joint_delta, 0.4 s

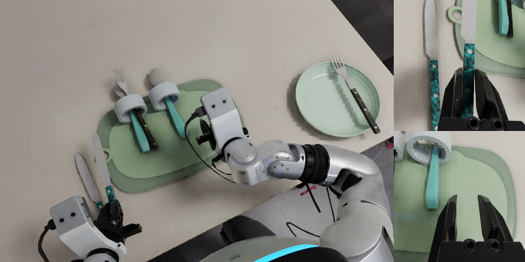R joints -32 -42 46 -29 87 27 -72, 320 -84 71, 81 3 -58, 6 -100 2, 22. L joints 24 81 -11 -53 -93 7 42, 227 155 70, 75 -19 -64, -5 -97 23, 12. Camera 86 39 675, 34 -14 -93, -38 -92 0

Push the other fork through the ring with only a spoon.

R641300399400539452614499 L437472461496490528502488
